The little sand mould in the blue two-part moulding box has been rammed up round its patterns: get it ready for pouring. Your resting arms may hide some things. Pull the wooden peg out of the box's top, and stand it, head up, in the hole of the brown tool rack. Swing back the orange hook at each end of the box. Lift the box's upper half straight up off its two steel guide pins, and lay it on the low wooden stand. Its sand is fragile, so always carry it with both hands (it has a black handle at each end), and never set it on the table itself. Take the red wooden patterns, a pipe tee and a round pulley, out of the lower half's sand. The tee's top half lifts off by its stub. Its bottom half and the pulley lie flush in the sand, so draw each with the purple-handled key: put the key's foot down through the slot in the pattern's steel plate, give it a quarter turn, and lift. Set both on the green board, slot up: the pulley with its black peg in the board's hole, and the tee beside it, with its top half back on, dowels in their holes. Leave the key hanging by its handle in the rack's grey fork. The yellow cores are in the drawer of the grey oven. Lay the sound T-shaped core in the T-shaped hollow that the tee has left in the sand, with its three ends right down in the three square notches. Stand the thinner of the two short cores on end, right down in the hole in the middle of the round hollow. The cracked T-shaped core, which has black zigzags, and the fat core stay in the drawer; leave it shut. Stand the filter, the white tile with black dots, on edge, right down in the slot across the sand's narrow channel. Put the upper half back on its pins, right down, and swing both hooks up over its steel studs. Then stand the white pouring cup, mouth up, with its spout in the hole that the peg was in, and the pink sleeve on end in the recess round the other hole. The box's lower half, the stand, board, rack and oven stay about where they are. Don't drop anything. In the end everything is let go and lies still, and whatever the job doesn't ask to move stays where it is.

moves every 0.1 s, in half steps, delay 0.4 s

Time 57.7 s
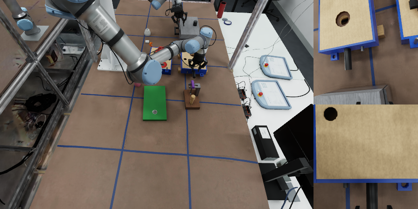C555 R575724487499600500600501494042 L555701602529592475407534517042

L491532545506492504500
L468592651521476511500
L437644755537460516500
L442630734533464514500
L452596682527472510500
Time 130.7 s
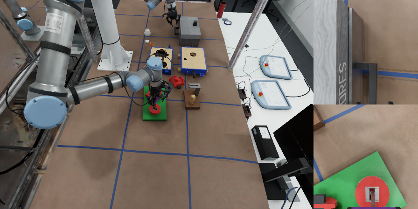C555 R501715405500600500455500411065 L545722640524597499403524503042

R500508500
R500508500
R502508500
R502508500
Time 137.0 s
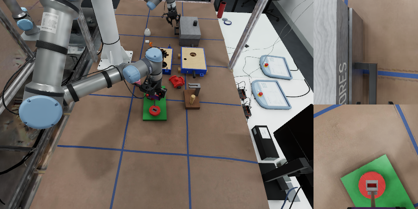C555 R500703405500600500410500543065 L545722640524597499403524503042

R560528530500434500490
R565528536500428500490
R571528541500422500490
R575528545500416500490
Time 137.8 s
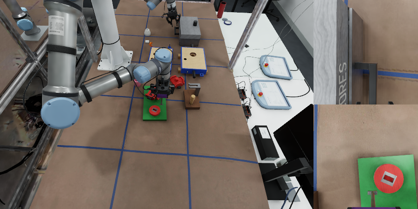C555 R513708411500600500400500495065 L545722640524597499403524503042

R589522564498404500490
R587520566500406500490
R587518568500406500490
R585514570500408498490
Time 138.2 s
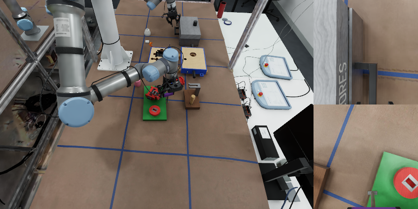C555 R523712418500600500409500458065 L545722640524597499403524503042

R581512571500410498490
R577508569500414498490
R573506567500418498490
R569504565500424498490
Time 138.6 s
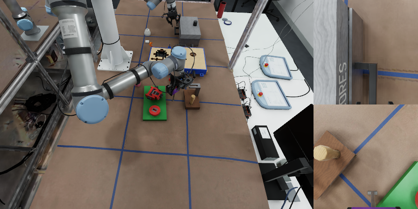C555 R534714426501600500433500426065 L545722640524597499403524503042

R562502562500430498490
R556502556500436498490
R547500549500444498490
R539500541500454498490
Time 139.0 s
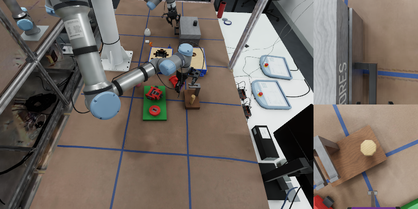C555 R543715434502600500463501407065 L545722640524597499403524503042

R530500534498462498490
R522500525498474500490
R513502515498484500490
R507502508500490500490
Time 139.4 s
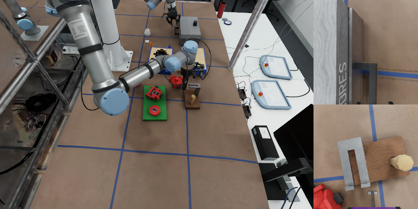C555 R550714441503600501488501401065 L545722640524597499403524503042

R502502504
hold
hold
hold
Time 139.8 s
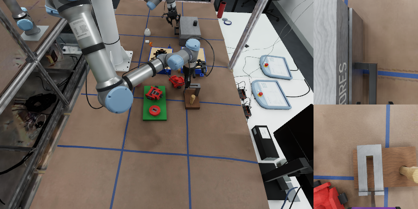C555 R553714443503600501498501400065 L545722640524597499403524503042

hold
hold
R510500499
R518502501
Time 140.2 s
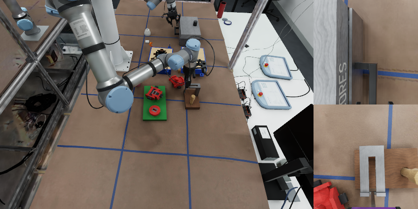C555 R553714444503600501500501400065 L545722640524597499403524503042

R530500500
R540500499
R546498499
R548498499
R550498499
R550498499
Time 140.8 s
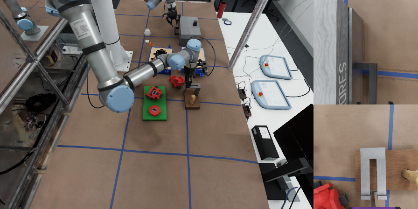C555 R555715444503600501500501400065 L545722640524597499403524503042

R540502499
R532508498
R520512499
R514516499
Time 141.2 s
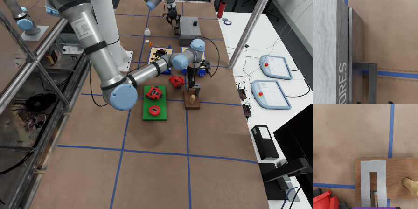C555 R560715444503600501500501400065 L545722640524597499403524503042

R508512499
R504508500
R502506500
hold
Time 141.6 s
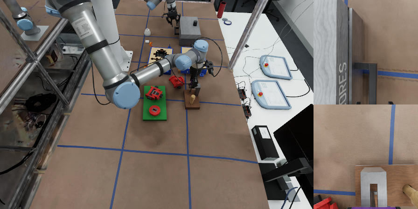C555 R564717444503600501500501400065 L545722640524597499403524503042

R502500500498502500518
R502500500498502500518
R502500500500502500518
R500500500500500500518
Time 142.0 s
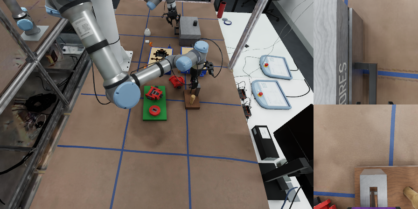C555 R564718444503600501500501400065 L545722640524597499403524503042

R500500500500500500517
hold
hold
hold
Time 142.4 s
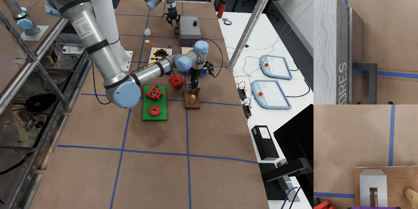C555 R564718444503600501499501400081 L545722640524597499403524503042

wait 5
R500488500
R500476500
R500464500
R502454498
R502450498
R502456498
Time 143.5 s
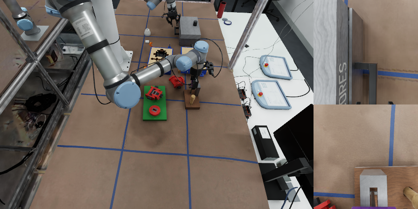C555 R564717444503600501500501400083 L545722640524597499403524503042

R502456500
R502456500
R502454500
R502450500
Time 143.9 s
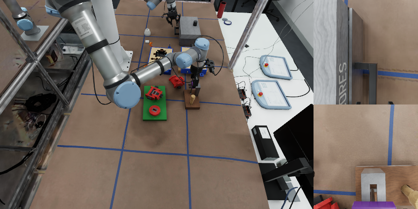C555 R564712444503600501500501400083 L545722640524597499403524503042

R502450498
R502460498
R502472498
R502482498
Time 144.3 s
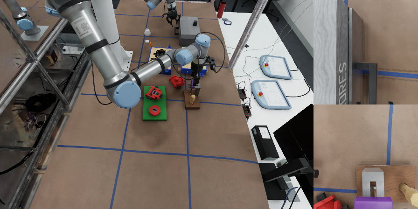C555 R564707444503600501500501400083 L545722640524597499403524503042

R502490500
R502494500
hold
hold
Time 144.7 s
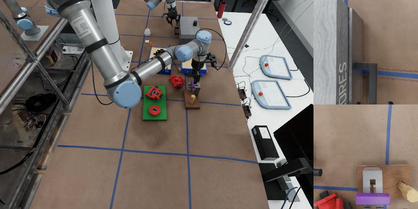C555 R564703444503600501500501400083 L545722640524597499403524503042

hold
hold
hold
hold
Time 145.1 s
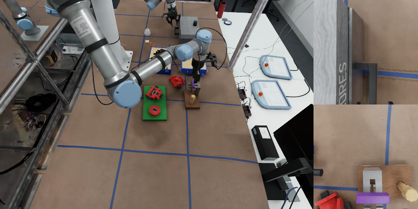C555 R564702444503600501499501400083 L545722640524597499403524503042

R498504502500494500500
R496506506498488500500
R493508511498478502500
R489512517498468502500
R488514523496458502500
R484516527496450502500
R482518531496442504500
R480520535496434504500
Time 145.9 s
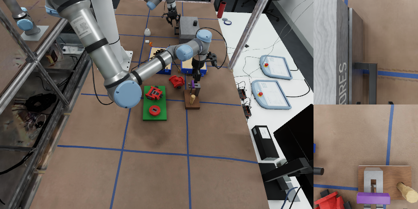C555 R564702445503600501505500400083 L545722640524597499403524503042

R477520540496428506500
R475522542496422506500
R473524546496416506500
R471524548496412506500
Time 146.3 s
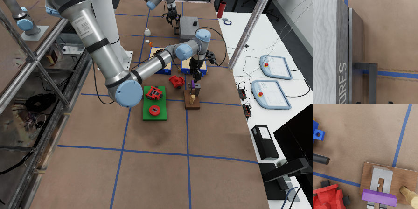C555 R562704448502600500526499404083 L545722640524597499403524503042

R469526548499410508500
R467526550499406508500
R465526550499406510500
R463526551501404510500
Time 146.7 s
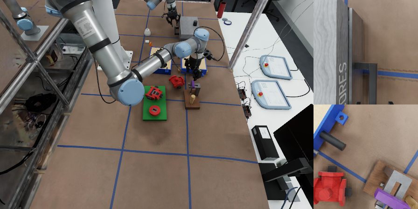C555 R560707453499600498556499417083 L545722640524597499403524503042

R463524551501404510500
R463524551501406510500
R463524549503408510500
R463522549503410510500
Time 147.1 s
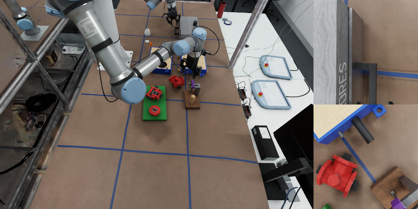C555 R556709459497600497584501445083 L545722640524597499403524503042

R463522547503414510500
R463520543503418510500
R465518540503424510500
R466516536503430510500
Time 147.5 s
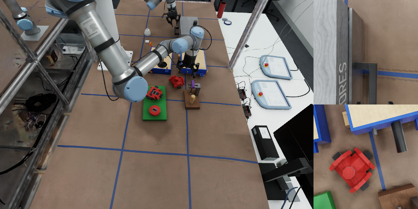C555 R552712465494600496598505481083 L545722640524597499403524503042

R468514534505436510500
R472512530505444508500
R476510526503454508500
R481508519502462506500
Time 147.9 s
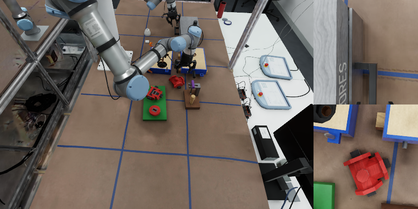C555 R548714470491600495598509515083 L545722640524597499403524503042

R485506515502474504500
R491506509500482502500
R494504504500490502500
R496502504
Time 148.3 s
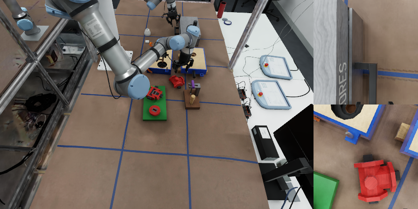C555 R545716473489599495592512537083 L545722640524597499403524503042

R496502502
R496502502
R498502500
hold
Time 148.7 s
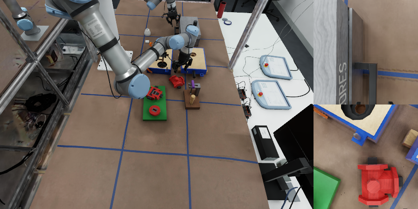C555 R544716474489599494589513543083 L545722640524597499403524503042

hold
hold
R498512502500500500464
R496524504500500500464
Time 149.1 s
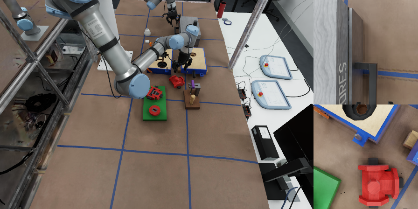C555 R543716474488599494589513544083 L545722640524597499403524503042

R496534506500500500464
R496534504
R494540504500502500476
R494542504500502500491
R492546505
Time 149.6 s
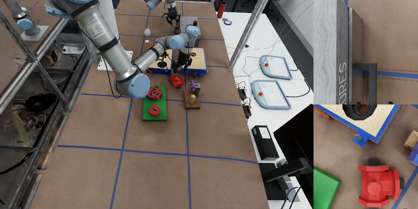C555 R543718475488599494589513544070 L545722640524597499403524503042

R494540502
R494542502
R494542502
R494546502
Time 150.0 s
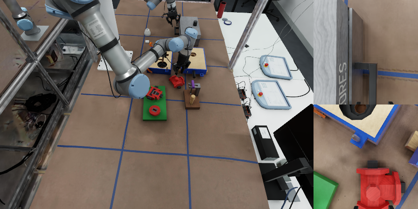C555 R543722476488599494589513544046 L545722640524597499403524503042

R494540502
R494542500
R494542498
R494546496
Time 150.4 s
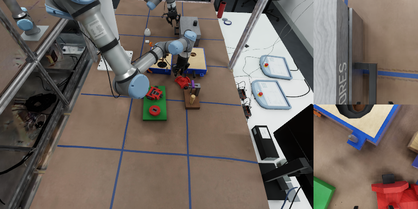C555 R542727476488599494589513543046 L545722640524597499403524503042

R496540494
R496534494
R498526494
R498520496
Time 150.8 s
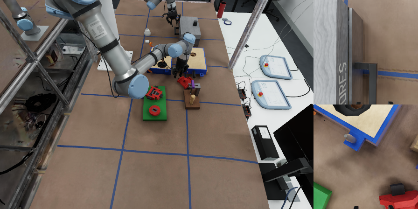C555 R541732477488599494589513543046 L545722640524597499403524503042

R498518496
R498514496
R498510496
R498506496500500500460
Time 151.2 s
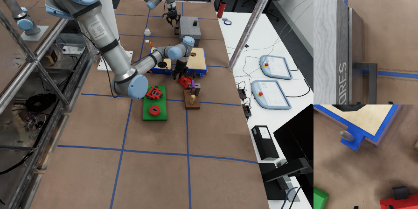C555 R541736477488599494589513543046 L545722640524597499403524503042

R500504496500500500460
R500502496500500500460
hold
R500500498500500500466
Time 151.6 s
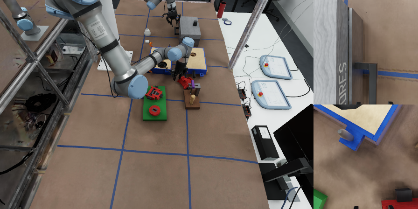C555 R541737477488599494589513543046 L545722640524597499403524503042

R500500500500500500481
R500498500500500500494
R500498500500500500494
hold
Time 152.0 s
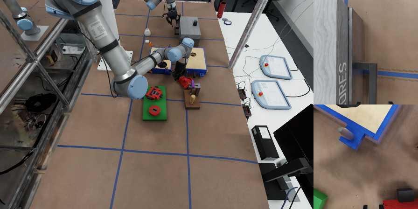C555 R541738476488599494589513543006 L545722640524597499403524503042

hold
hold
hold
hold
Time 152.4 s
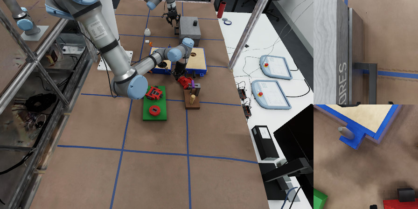C555 R541738476488599494589513543001 L545722640524597499403524503042

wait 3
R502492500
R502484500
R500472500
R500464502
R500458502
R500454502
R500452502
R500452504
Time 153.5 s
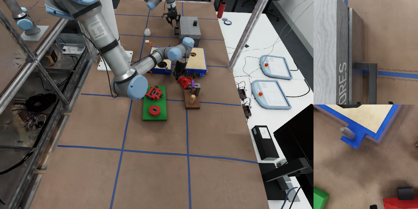C555 R541735476488599494589513543001 L545722640524597499403524503042

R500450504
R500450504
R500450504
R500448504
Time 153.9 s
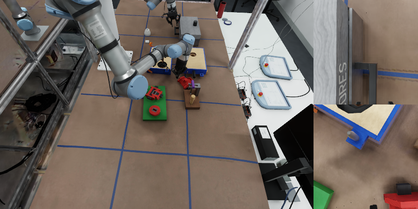C555 R541730476488599494589513543001 L545722640524597499403524503042

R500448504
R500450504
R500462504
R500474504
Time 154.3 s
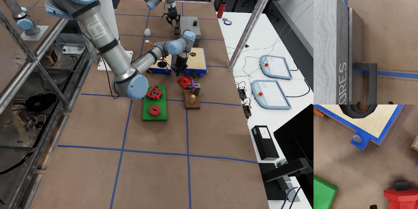C555 R540724476488599494589513543001 L545722640524597499403524503042

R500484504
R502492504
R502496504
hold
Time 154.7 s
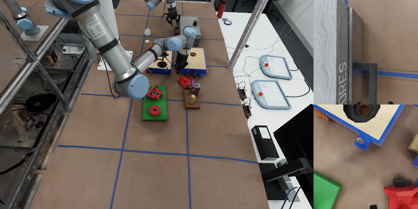C555 R540719476488599494589513543001 L545722640524597499403524503042

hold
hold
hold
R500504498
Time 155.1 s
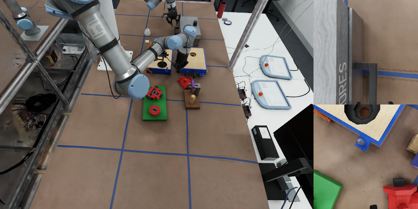C555 R541718476488599494589513543001 L545722640524597499403524503042

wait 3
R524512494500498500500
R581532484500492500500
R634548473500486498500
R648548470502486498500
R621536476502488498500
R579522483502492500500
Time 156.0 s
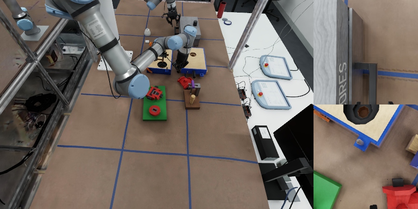C555 R542719476488599494589513544001 L545722640524597499403524503042

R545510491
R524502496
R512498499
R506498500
